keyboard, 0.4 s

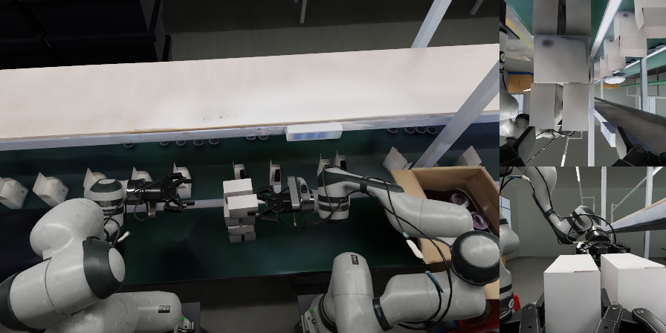R -17 953 466, -100 -4 -8, -8 0 100, 57. L -215 940 516, 97 22 12, -12 0 99, 89. Camera 1272, -1 83 55, 100 2 0

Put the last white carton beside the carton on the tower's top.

R> d24 w2 q1 x1 L> x1
